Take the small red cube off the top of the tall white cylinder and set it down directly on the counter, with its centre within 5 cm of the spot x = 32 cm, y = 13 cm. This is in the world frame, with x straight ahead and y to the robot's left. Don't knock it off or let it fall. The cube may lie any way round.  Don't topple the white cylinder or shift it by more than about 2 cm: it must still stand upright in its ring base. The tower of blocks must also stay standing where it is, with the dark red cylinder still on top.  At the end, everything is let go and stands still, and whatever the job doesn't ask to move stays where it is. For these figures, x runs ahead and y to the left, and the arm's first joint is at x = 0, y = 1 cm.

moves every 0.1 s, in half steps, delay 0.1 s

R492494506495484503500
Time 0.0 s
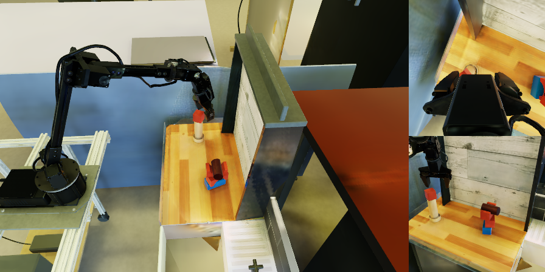C545 R502630402520597516453495588056

R484490508487472506500
R482492509486466507500
R481494516487464506500
R480506514486464509500
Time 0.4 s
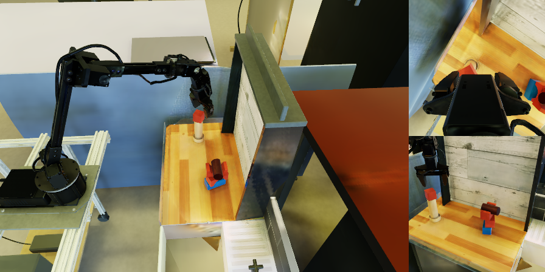C545 R499628404515598514437498578056

R481514511486464507500
R487530506486466507500
R494536501486468507500
R498530496489480505500
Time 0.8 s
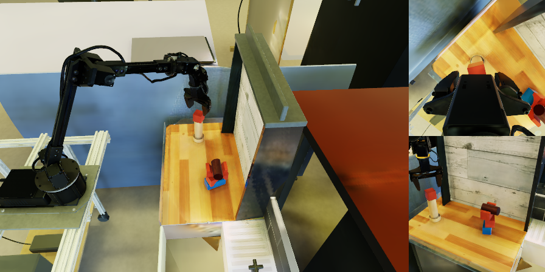C545 R496631407507599509419500559056

R501526493489480505500
R503522492489476505500
R502522495489478505500
R501520493491486504500
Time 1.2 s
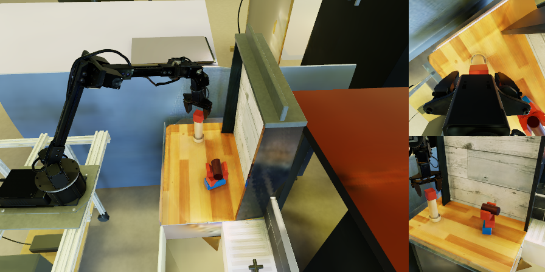C545 R495636407502600506411499546056

R503520492492490502500
R503518492492490502500
R503518492492490502500
R503512492494494501500
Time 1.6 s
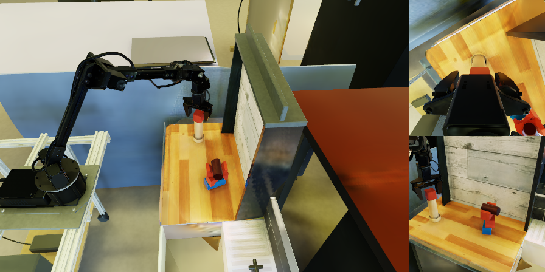C545 R495639408500600504408499538056

R503508492
R503504492
R505502491
R505502491
R503504492
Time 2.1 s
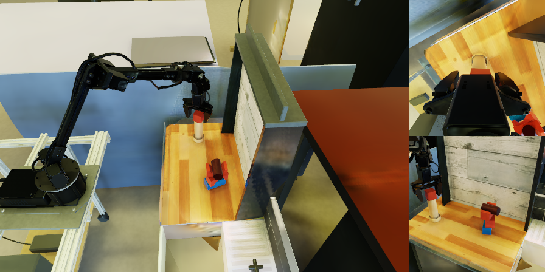C545 R495640408500600503407499537056

R502502495
R502500495
hold
hold
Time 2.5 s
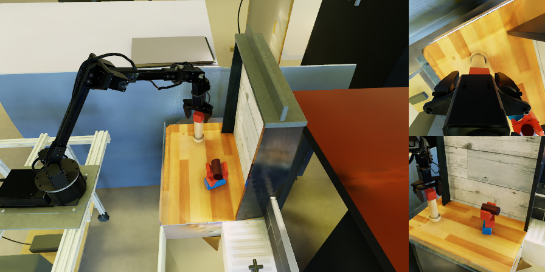C545 R495640407500600501407499536056

hold
R502500499500500500460
R500502500500500500460
R500500500500500500460
R500500500500500500472
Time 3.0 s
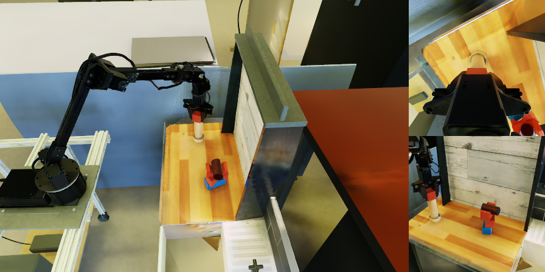C545 R495640407500600501407500536029

R500500500500500500473
R500500500500500500473
R500482500
R499464498
R496458473
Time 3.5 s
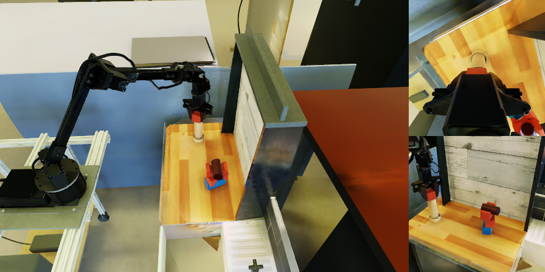C545 R495640407498600500407498536029

R494464447
R493464445
R494480436
R495496425
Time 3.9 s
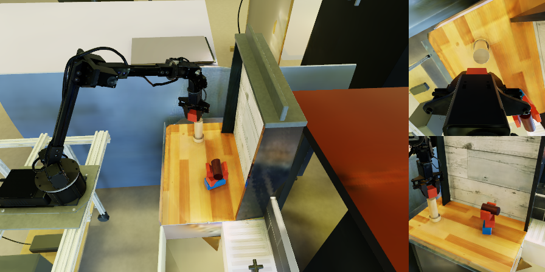C545 R492634400497600499406498533029

R489500418
R496496446
R496514455
R492536453
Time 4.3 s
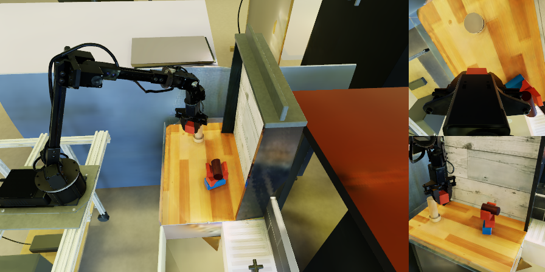C545 R491635388498600499406498534029

R485544447
R493552459
R498562472
R495570480
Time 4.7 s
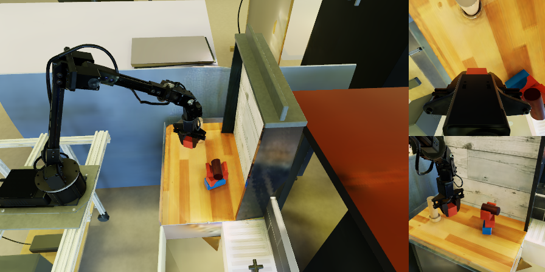C545 R490643380500600500406500534029

R493544486
R493540490
R500542496
R500542496
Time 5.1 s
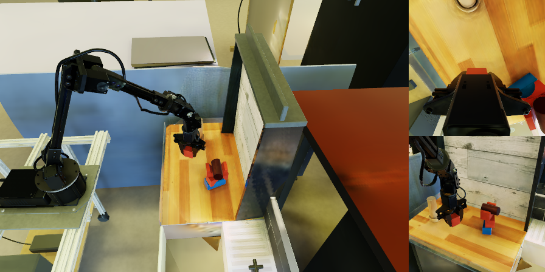C545 R490652379501600500406501534029

R495538494
R496530495
R496518497
R498514496
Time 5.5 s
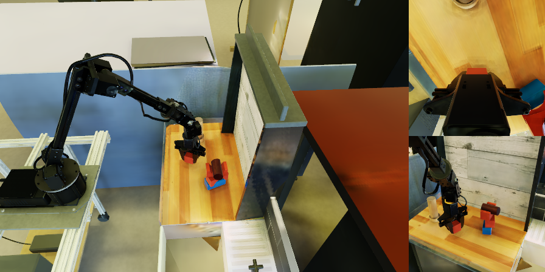C545 R489658378500600500406500534029

R499516498
R498518496
R498518496
R498518496
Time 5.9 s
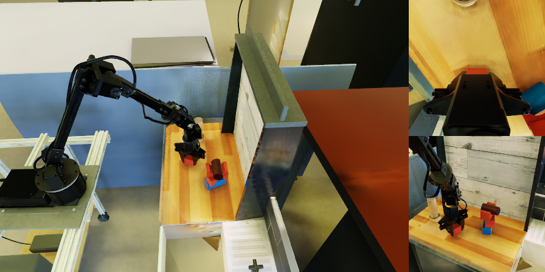C545 R489661378500600500406501534029

R498514496
R498510496
R499504498
hold
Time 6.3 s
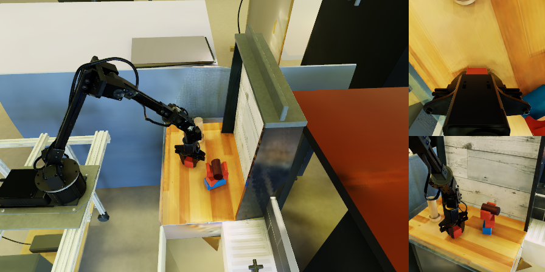C545 R489663378500600500406500533029

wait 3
R499502498500500500529
R499502498500500500529
R499502498500500500524
R500500500500500500505
hold
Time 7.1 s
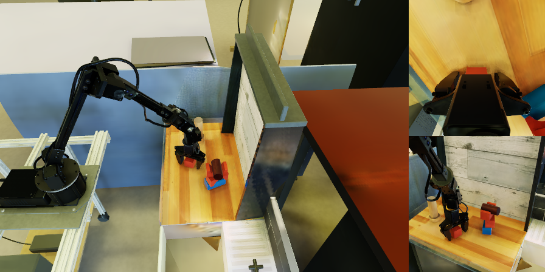C545 R489663378500600500406501534055

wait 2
R500480500
R500460500
R501426502
R504400503
R506404504
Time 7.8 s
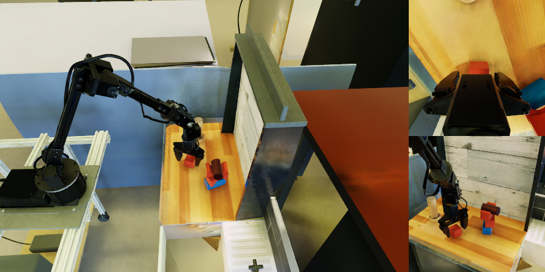C545 R488656377498600499406499534055

R506418504
R505452502
R507478501
R505490502
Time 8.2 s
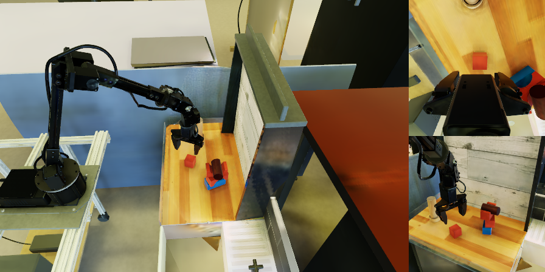C545 R488645377498600499406499533055

R504492503
R504494503
R503494501
R502494499
R502496499
hold
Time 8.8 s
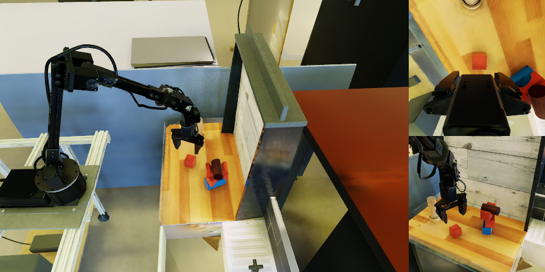C545 R488644377499600499406499533055

hold
hold
hold
hold
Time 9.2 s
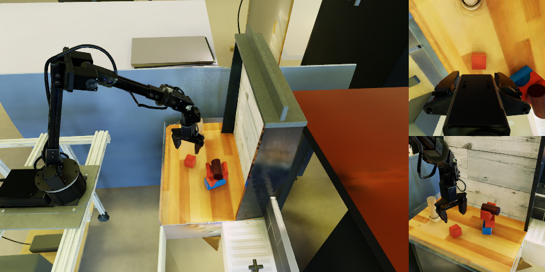C545 R488644377499600500406499534055

hold
hold
hold
hold
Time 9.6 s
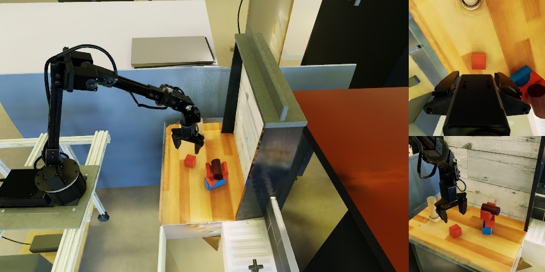C545 R488644377499600500406499534055

hold
hold
hold
hold
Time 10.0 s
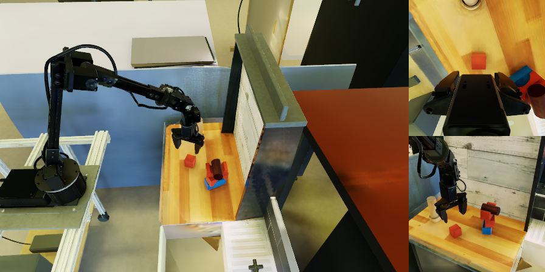C545 R488644377499600500406499534055

done
